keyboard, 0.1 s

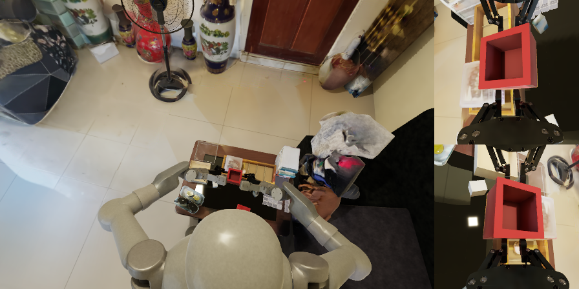R 156 1182 341, -60 65 47, 18 -46 87, 17. L 54 1180 367, 74 64 19, -18 46 -87, 16. Camera 1350, 1 91 42, 100 -1 0

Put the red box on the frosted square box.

R> d1 r4 w12 L> r4 w12
